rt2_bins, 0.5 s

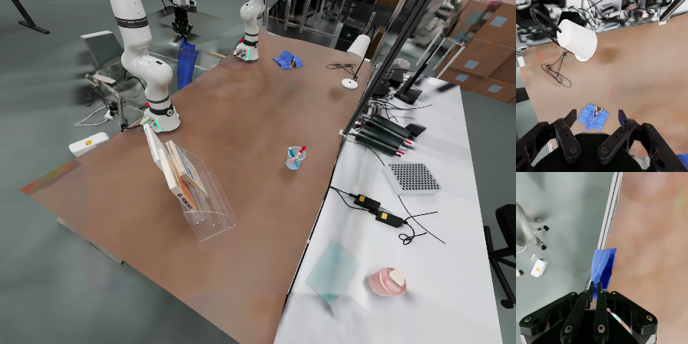R -196 -49 278, 5 -17 -98, 97 25 1, 12. L 594 518 485, 1 5 -100, -21 -98 -5, 85. Camera 857 -1154 869, -20 55 -81, 89 45 9

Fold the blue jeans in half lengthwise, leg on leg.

0 176 109 104 147 133 99 254 128 128 128 128 128 128 0
